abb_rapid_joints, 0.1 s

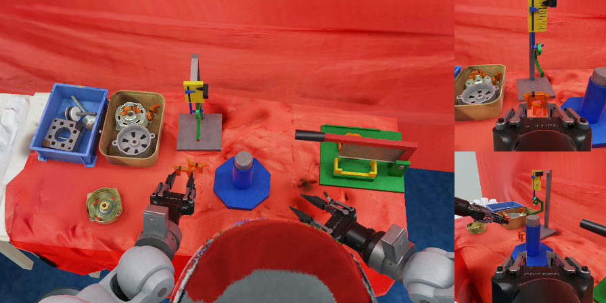R joints 26 29 -123 119 57 31 15, 374 -81 127, 54 77 -33, 82 -57 0, 35. L joints 94 -58 -9 -129 -34 24 -37, 425 173 95, 89 -5 -46, -6 -100 0, 34. Camera -33 21 1107, 46 5 -89, 12 -99 0
T_ROB_R: MoveAbsJ [26.0,28.5,-122.5,118.9,57.2,30.8,14.7], vmax, fine, tool0;
T_ROB_R: g_MoveTo 34.7;
T_ROB_L: MoveAbsJ [94.2,-57.5,-8.9,-128.5,-33.5,23.8,-37.5], vmax, fine, tool0;
T_ROB_L: g_MoveTo 33.7;

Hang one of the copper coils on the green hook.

T_ROB_R: g_MoveTo 34.0;
T_ROB_L: MoveAbsJ [88.8,-59.5,-6.7,-127.1,-35.1,27.3,-40.3], vmax, fine, tool0;
T_ROB_L: g_MoveTo 26.9;
